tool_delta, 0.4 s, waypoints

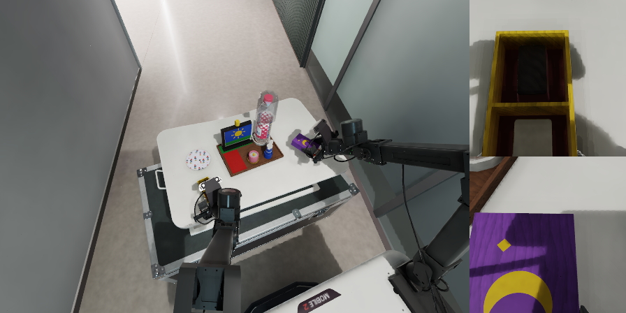R 290 650 492, -56 64 52, 68 0 73, 53. L -82 696 295, -37 64 67, 88 0 48, 44. Camera 709, 0 83 56, 100 0 0

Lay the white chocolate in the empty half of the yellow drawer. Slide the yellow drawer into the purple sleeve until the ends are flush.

R503462485529499476459 L517503482496499502456
